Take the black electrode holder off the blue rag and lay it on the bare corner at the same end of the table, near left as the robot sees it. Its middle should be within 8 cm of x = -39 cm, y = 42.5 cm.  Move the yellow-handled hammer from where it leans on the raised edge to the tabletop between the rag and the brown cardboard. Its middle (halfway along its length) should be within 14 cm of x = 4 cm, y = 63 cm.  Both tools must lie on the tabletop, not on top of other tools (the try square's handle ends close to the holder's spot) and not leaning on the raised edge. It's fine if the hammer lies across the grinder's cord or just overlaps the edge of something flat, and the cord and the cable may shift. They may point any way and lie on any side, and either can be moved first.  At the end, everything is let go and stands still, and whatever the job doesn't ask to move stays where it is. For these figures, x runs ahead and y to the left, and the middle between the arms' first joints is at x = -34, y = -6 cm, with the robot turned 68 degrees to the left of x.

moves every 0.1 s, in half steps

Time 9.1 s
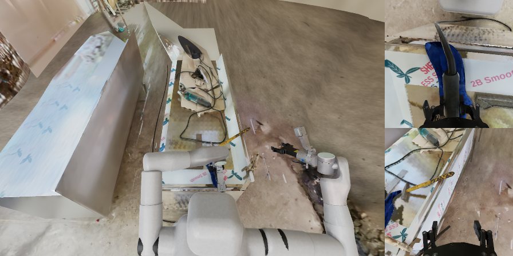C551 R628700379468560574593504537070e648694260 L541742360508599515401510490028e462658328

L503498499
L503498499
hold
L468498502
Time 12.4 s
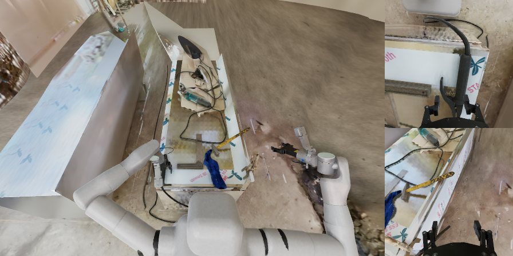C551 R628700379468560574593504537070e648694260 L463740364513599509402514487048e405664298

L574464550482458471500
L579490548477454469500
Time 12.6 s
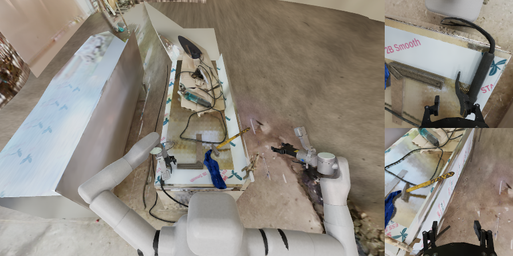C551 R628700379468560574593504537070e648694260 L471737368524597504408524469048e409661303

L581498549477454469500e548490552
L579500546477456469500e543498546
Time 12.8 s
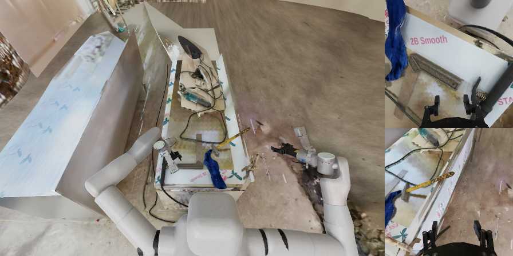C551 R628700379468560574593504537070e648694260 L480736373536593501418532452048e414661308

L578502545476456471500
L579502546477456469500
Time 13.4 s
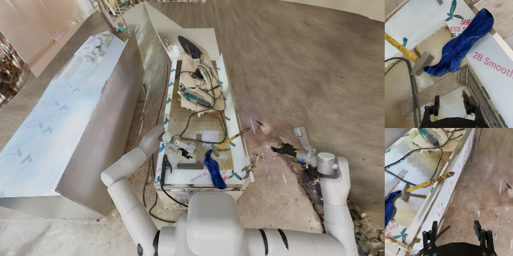C551 R628700379468560574593504537070e648694260 L507734387566575505467535412048e422668318

L583502543476456466500e514552526
L581506542475456468500e513558525
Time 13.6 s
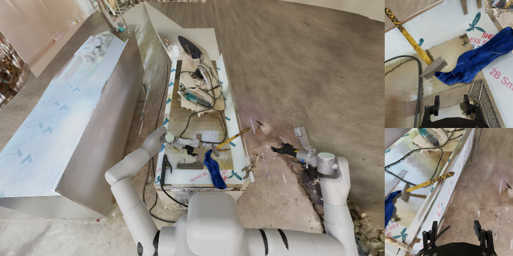C551 R628700379468560574593504537070e648694260 L513734391572569509482532407048e423671320

L586504540476456466500
L586508538476458466500
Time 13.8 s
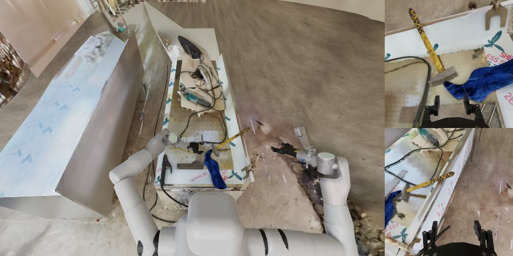C551 R628700379468560574593504537070e648694260 L524734398579558519507522403048e426678323

L586512538476458466500
L585518537476460471500
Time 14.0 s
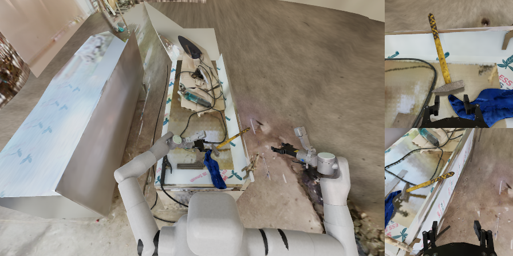C551 R628700379468560574593504537070e648694260 L532735402582550527525512404048e429683326

L585520537479464474500e538568524
L573518529487478483500e544560521
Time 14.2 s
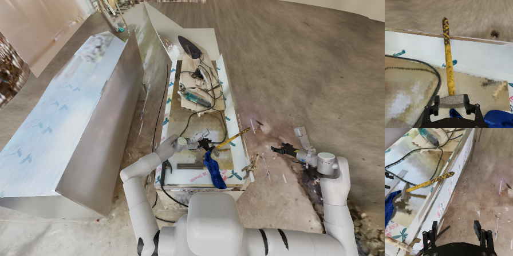C551 R628700379468560574593504537070e648694260 L540736406582545534537503407048e433688328

L561518521491492489500
L531510515497496495500
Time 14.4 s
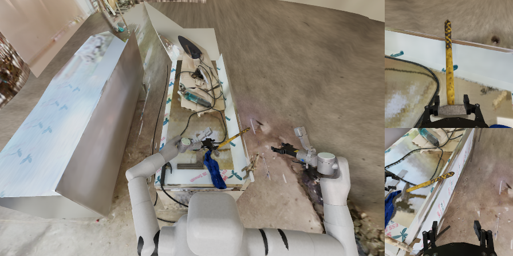C551 R628700379468560574593504537070e648694260 L545738408583544535539500408048e436692329

L511504504
hold
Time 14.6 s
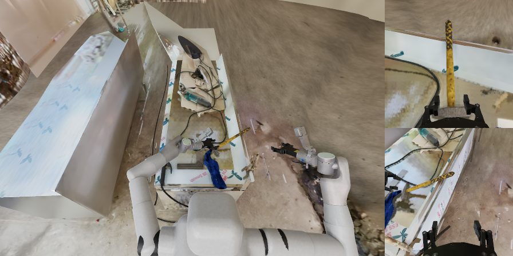C551 R628700379468560574593504537070e648694260 L546738409583543536540500408048e437692330

hold
hold
L524520510
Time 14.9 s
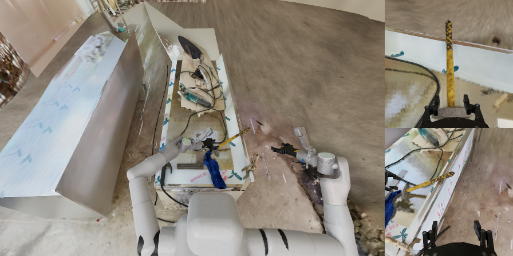C551 R628700379468560574593504537070e648694260 L546738409583543536540500408048e438693330

L546540520501502496500
L557558519
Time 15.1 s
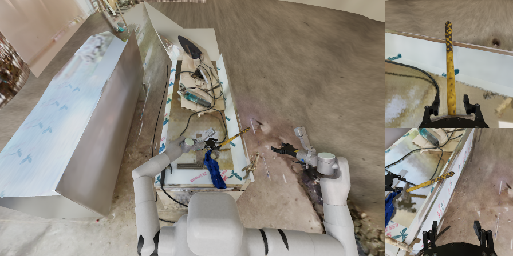C551 R628700379468560574593504537070e648694260 L552742412584541536539500408048e444696332

L550568521501502498500
L537556515500502500485
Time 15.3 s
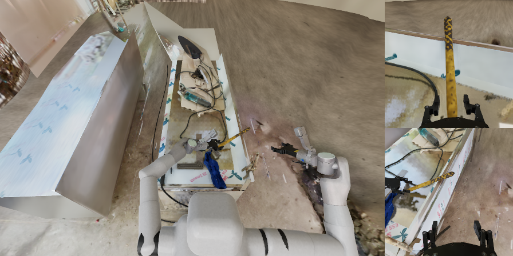C551 R628700379468560574593504537070e648694260 L556747413585540535538500408048e450699333

L522548510497500501485
L509524505500500500460
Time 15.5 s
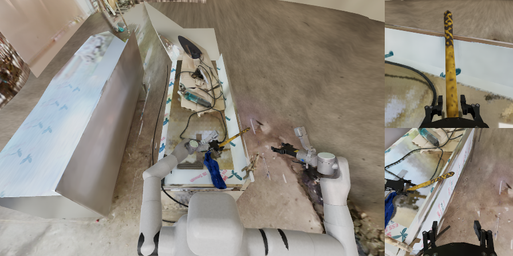C551 R628700379468560574593504537070e648694260 L559752414585540535538500408029e454702333

L502514501499500502465
L499506502499500502479
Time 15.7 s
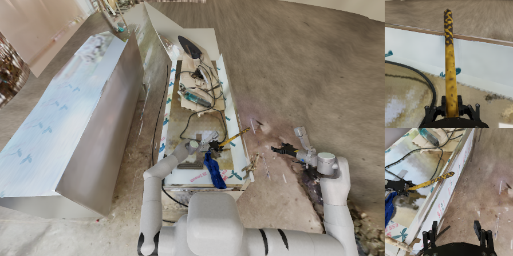C551 R628700379468560574593504537070e648694260 L559752414585540535538500408022e455702333

L499506502499500502479
L498498499499500502479e496506499
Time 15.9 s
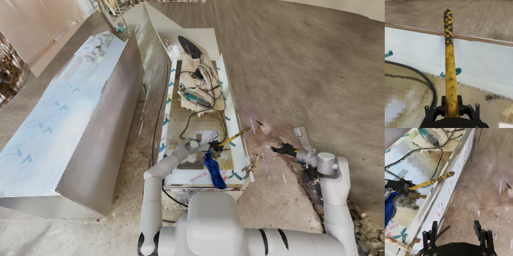C551 R628700379468560574593504537070e648694260 L559752415584541535538500408022e455702333

L498490499e492504499
L500472500
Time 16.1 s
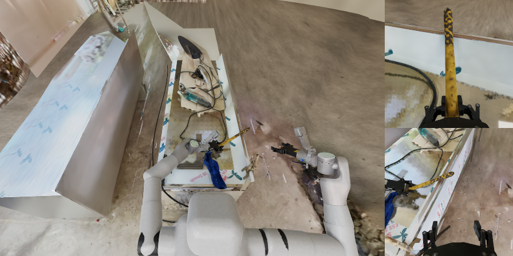C551 R628700379468560574593504537070e648694260 L558752414584542534538499408022e454703333

L502458501
L503440503
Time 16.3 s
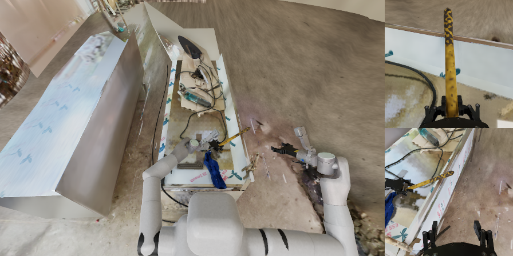C551 R628700379468560574593504537070e648694260 L558749414584543534538499408022e453701333

L503434503
L503454503
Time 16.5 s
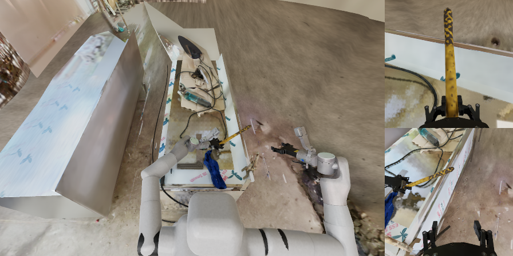C551 R628700379468560574593504537070e648694260 L558744414584542534538499408022e452699333

L503474503
L501488503
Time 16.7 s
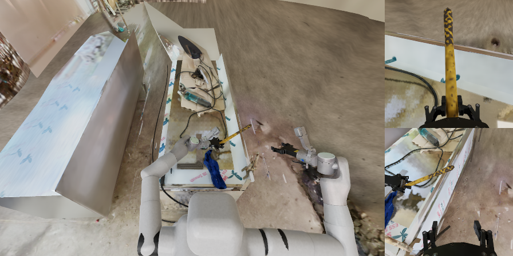C551 R628700379468560574593504537070e648694260 L559743414584542534538499408022e452698333

L501490503
L501488503
L501488503
L502490501
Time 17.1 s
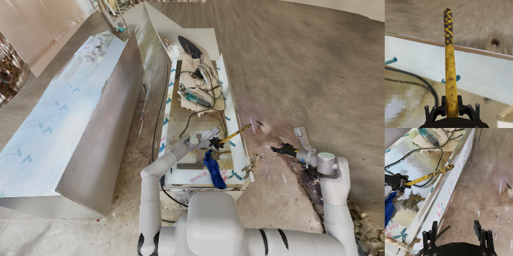C551 R628700379468560574593504537070e648694260 L558742414584542534538500408022e452698333

L502494501
hold
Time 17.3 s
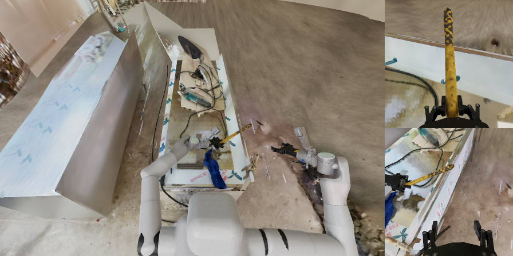C551 R628700379468560574593504537070e648694260 L559742414584542534538500408022e452698333

L492498510501482498490
L483498518501466498490
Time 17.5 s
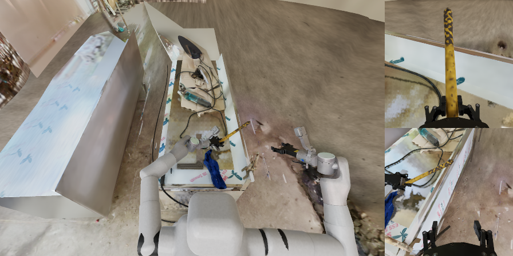C551 R628700379468560574593504537070e648694260 L557741417580541543547500412022e450699333

L477504513498456499490
L476504515496448499490
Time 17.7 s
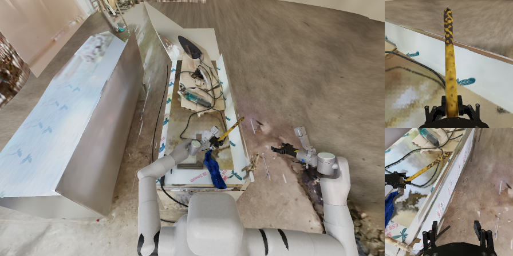C551 R628700379468560574593504537070e648694260 L554741420571541558563500423022e448700332

L478504514492448504490
L482504511487448508490e528530499
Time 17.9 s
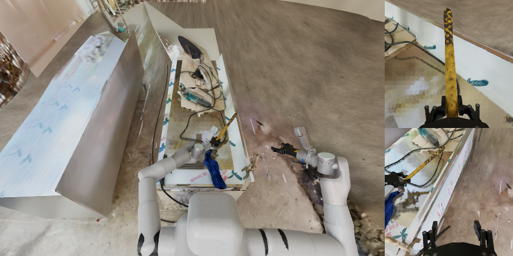C551 R628700379468560574593504537070e648694260 L550742423556545570578499438022e449702332

L485508512482450509490e552528503
L490518509477454507490
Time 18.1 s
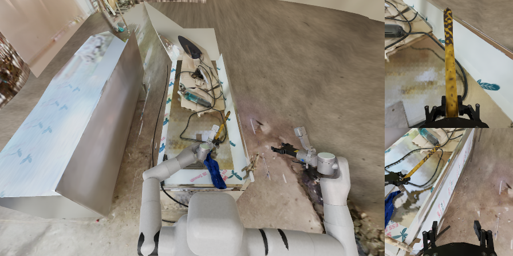C551 R628700379468560574593504537070e648694260 L548743424541552575589497454022e454705332

L484534516473454510490
L483544520471454509490
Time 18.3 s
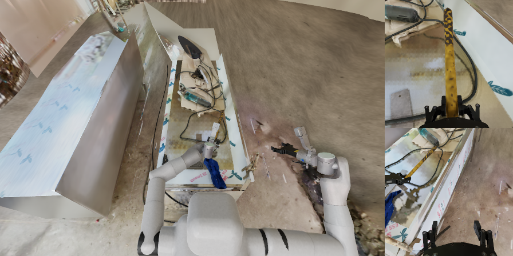C551 R628700379468560574593504537070e648694260 L545747426525561575596496471022e462705333

L492552510474470508490
L499554502479486506490
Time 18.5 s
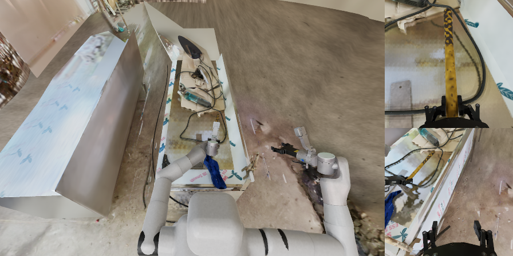C551 R628700379468560574593504537070e648694260 L545752427518568571598496480022e470705332

L497542501488496504490
L497532501
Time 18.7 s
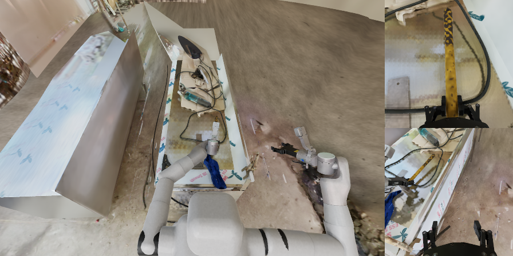C551 R628700379468560574593504537070e648694260 L544756427516571569598496481022e472705332

L500518500
L499510497
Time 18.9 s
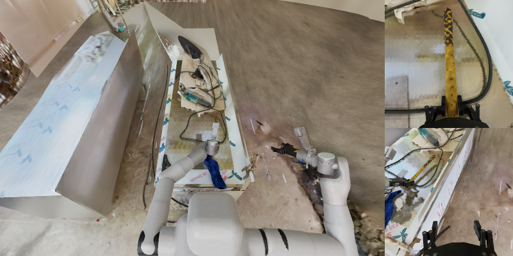C551 R628700379468560574593504537070e648694260 L544757427516571569598496481022e473706332

hold
hold
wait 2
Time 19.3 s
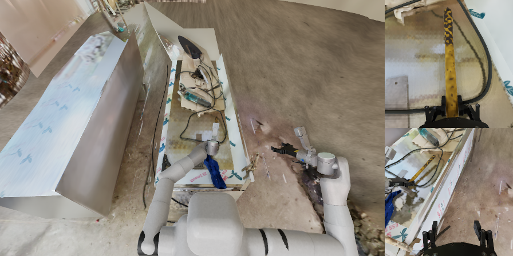C551 R628700379468560574593504537070e648694260 L544757427516571569598496481022e473706332

hold
hold
